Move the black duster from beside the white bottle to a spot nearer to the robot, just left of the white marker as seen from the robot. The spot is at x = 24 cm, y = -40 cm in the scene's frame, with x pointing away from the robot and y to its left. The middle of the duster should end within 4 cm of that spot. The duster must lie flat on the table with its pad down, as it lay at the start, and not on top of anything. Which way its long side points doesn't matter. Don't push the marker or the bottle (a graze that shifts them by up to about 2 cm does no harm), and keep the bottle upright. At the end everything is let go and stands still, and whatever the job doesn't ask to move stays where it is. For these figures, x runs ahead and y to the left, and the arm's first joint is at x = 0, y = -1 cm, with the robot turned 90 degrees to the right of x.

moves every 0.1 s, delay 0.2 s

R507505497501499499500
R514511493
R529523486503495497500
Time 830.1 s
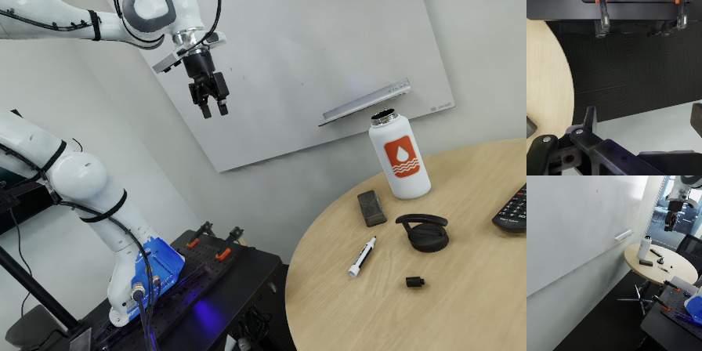C517 R461505438477597500434484573087e372413387

R542534479505493495500
R552545472507489493500
R557552468508487491500
R559556467509484489500
R558558470511483488500
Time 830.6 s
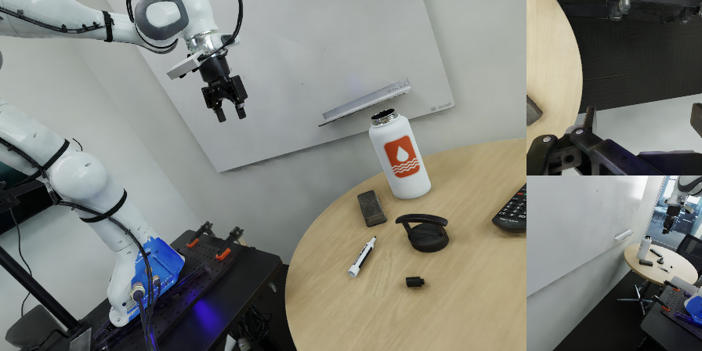C517 R473515433482598505429483568087e378412389

R557558473513482488500
R556559474513482488500
R557560474512482487500
R558562474512482487500
R560563474510482487500
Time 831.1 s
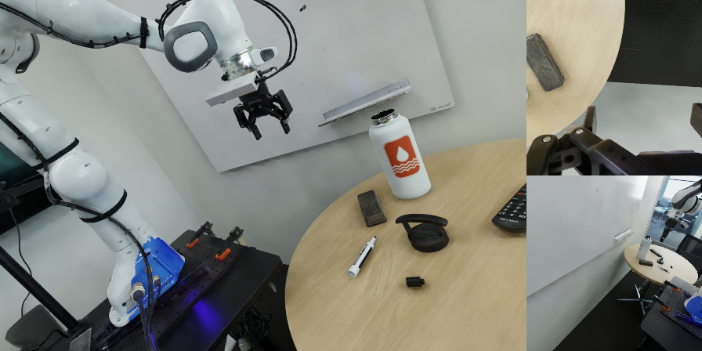C517 R493536422495598519414486549087e393413397

R563565472509482487500
R563568472508483487500
R563570475508484488500
R557567479506487491500
R552564483506490493500
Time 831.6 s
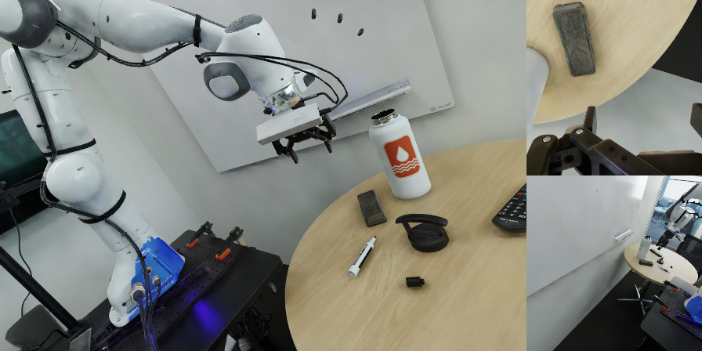C517 R510558413504594534404494529087e417422410

R545554489505493495500
R539545493504495497500
R531533497503497497500
R526524500503498498500
R519512502503499498500
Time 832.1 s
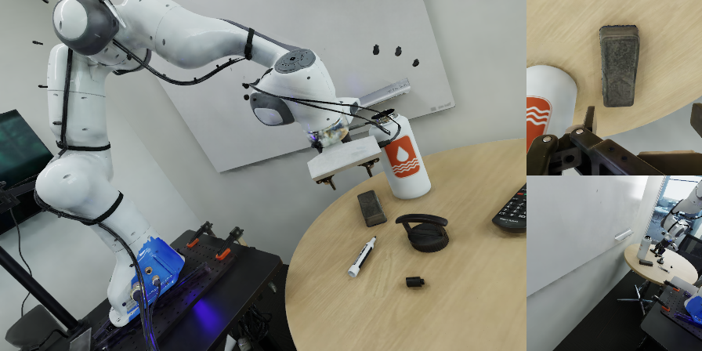C517 R523581406506592538402498520087e438438412

R515504503503499498500
R512499503503499497500
R510496503503499497500
R508496503504499498500
R507496503503500498500
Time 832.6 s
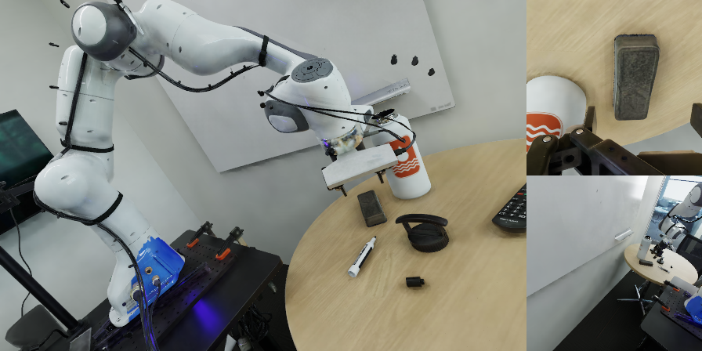C517 R527586405506593537402498519087e443444412

R506497502503500498500
R504499501
hold
hold
hold
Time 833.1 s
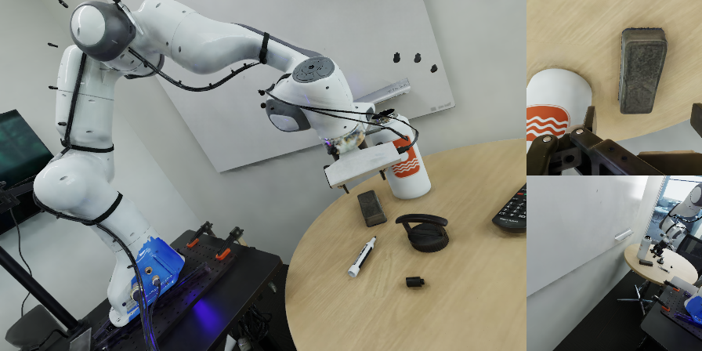C517 R528585406508591540402500518087e443444411

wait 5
R498508501
R496517503
R495532504499501500500
R495544503
R497546500
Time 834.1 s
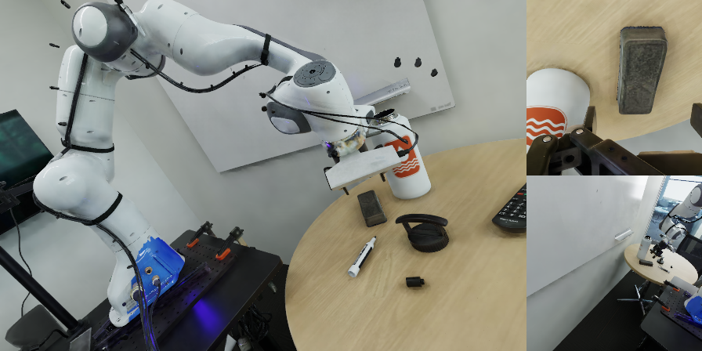C517 R528587407507591541402500518087e444446411

R500544498
R503534496
R505525496
R506516496
R506511497
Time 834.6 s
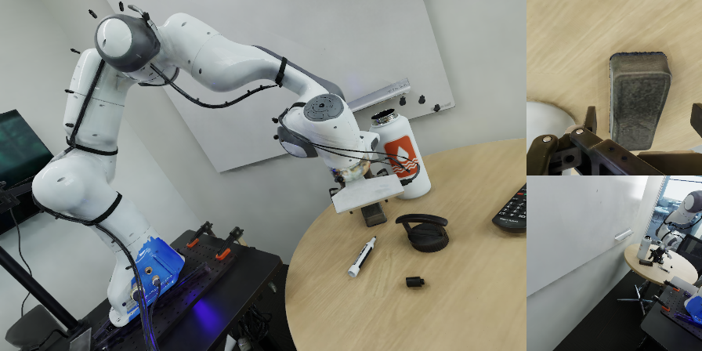C517 R525602408506591541402498519087e449454412

R505506497
R504503497
R503502497499501499460
R503501497499501499460
R502501497499501499460
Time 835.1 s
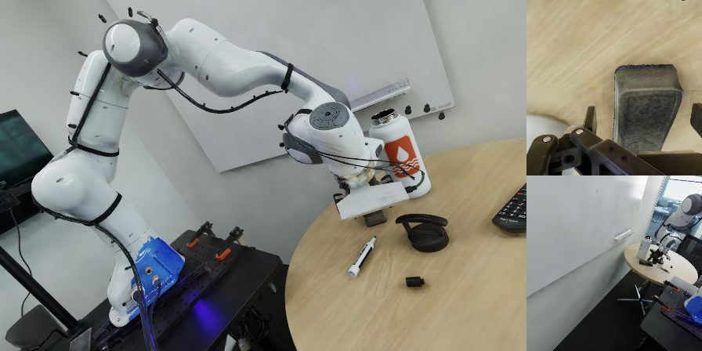C517 R526606408507591541402499519086e451457411

R501501498499501499460
R500500499499500500460
R499500500500500500460
R499500500500500500460
R499500500500500500460
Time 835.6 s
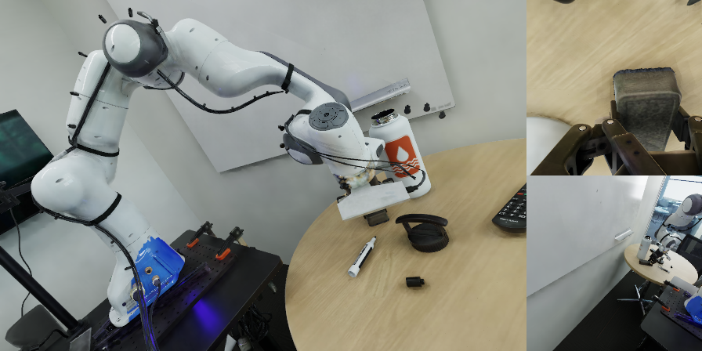C517 R527606407508591540402500520048e451457411

R499500500500500500460
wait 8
R499489500
R499478500
R485465488500505500490
R470454475500509501490
R450455458500518501490
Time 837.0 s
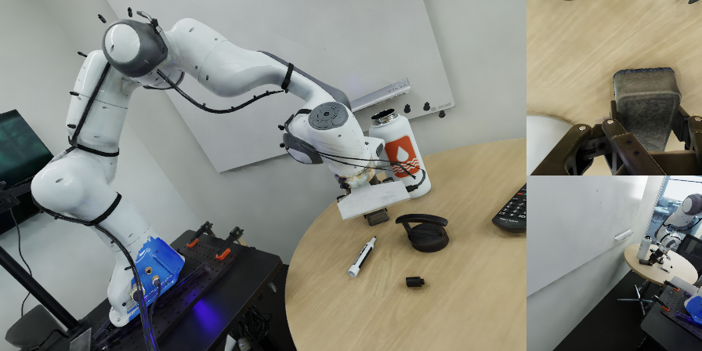C517 R527605407509591540402501520048e450456410

R436459449501525501490
R426469444502529501490
R422477443502530501490
R425485447502527500490
R432489451502523500490
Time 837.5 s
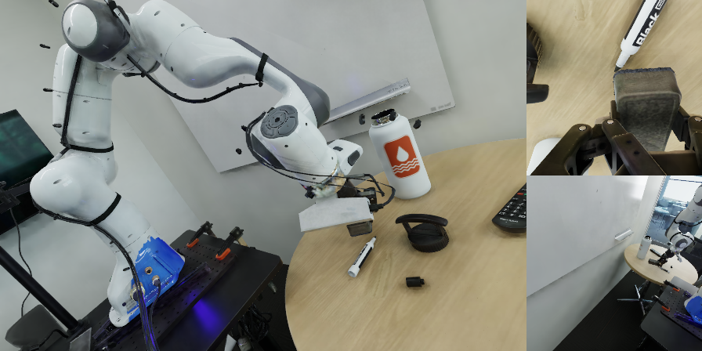C517 R512596389518592535411501545048e443444405

R445494461502516499490
R456498468502510499490
R472501480501505499490
R484504489
R495501497
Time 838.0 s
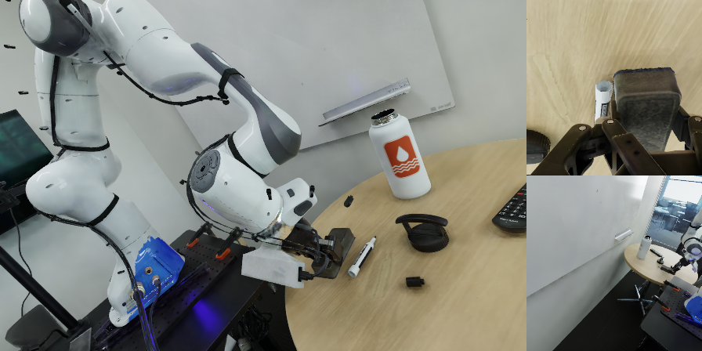C517 R488597370525592529424500566048e438437396

hold
R503498502
R503498502
R503498502
R503498501
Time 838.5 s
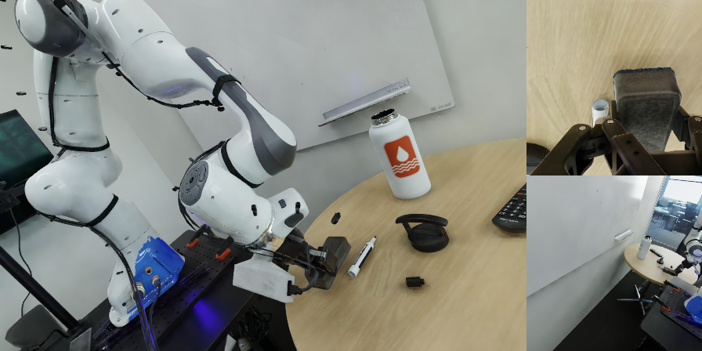C517 R485599367526592529425500566048e438438394

R502498500
R502498499
R502499499
R502499500
R502499501
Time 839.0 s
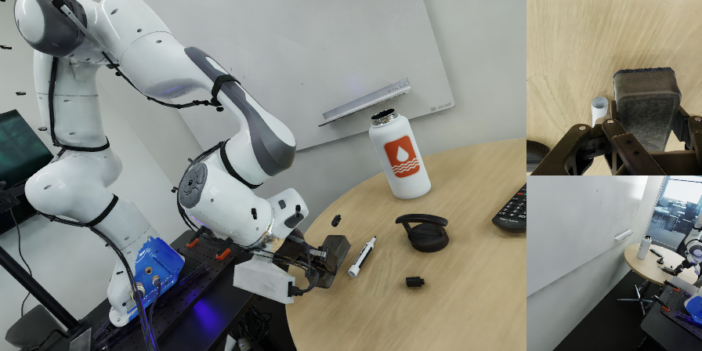C517 R485598368527591530425500566048e438438394

hold
hold
hold
hold
hold
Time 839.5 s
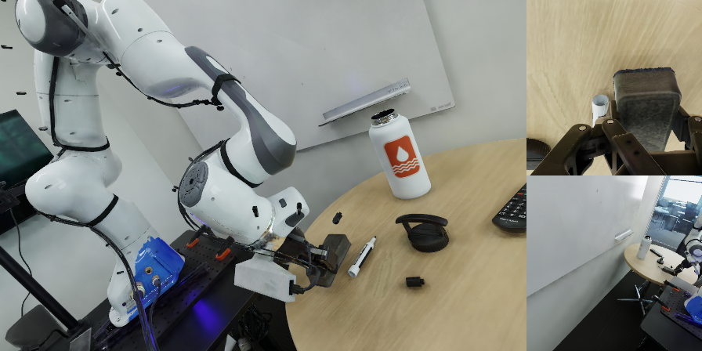C517 R486598368527591530425500566048e438438394

R496507501
R491515503
R491521503
R491526504
R494524503
R498521502
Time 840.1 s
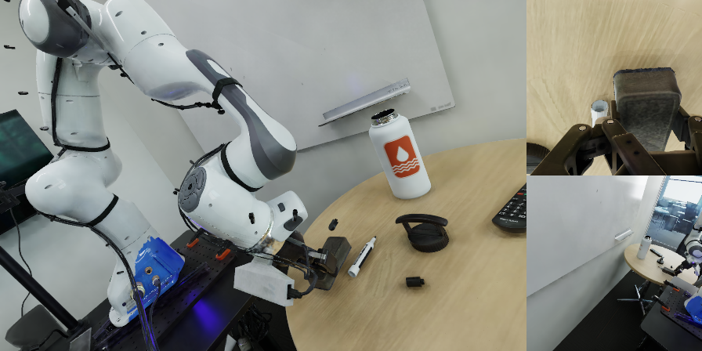C517 R484600368528591530426501567048e439439395

R500515501
R501510501
R501507501
R501505501
R501504501
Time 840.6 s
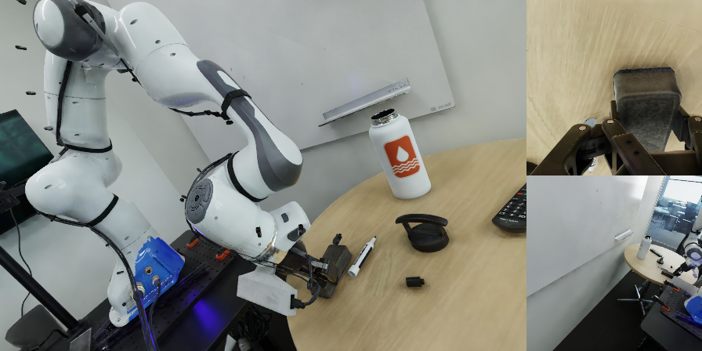C517 R483605369527592529426500567048e442443395

R500504501
R500503500
R500502499
hold
hold
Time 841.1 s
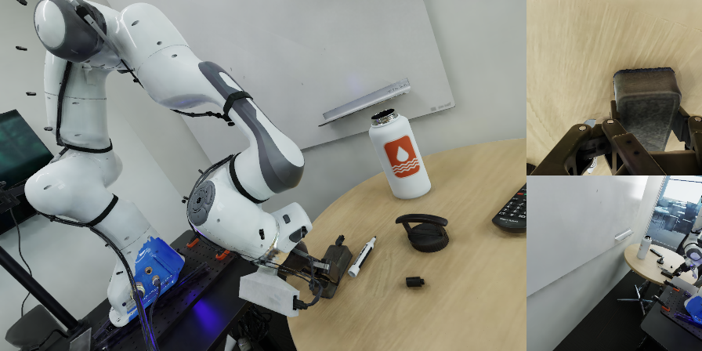C517 R483606369527592530425500566048e443443394

hold
hold
R499501500500499500516
R499501500500499500516
R499501500500500500516
